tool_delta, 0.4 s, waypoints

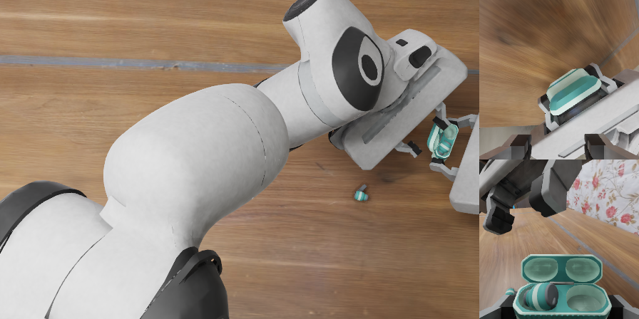R 322 895 385, -81 45 38, 42 0 91, 61. L 274 833 373, 68 64 -36, 69 -40 60, 42. Camera 1008, 0 93 37, 100 0 0

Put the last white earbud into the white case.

R500500500500500500494 L509432499525524547499
